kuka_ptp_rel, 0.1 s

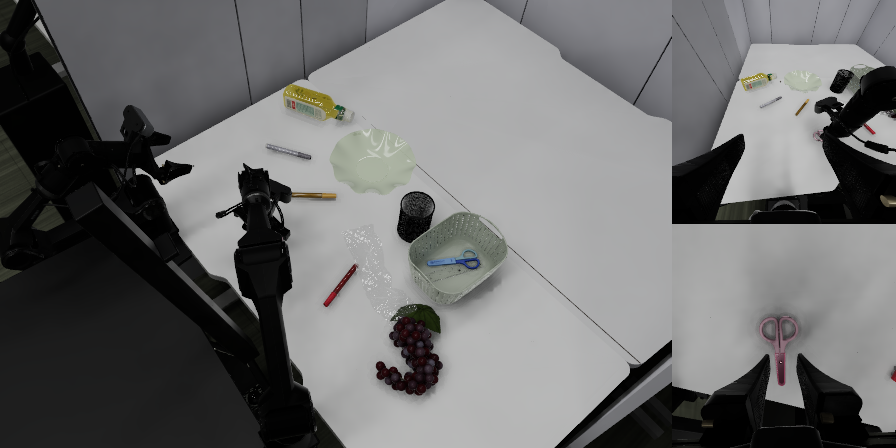R joints 67 140 -113 1 69 38, 198 131 46, 1 1 -100, 44 -90 0, 34. L joints -3 -2 -29 1 66 -2, 96 309 257, 85 -2 -53, 0 -100 3, 100. Camera -105 -611 1259, 32 46 -83, 82 -57 0

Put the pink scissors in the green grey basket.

R: PTP_REL {A1 0.00, A2 -0.11, A3 0.18, A4 -0.03, A5 -0.08, A6 0.05}
R: GRIP(34.1)
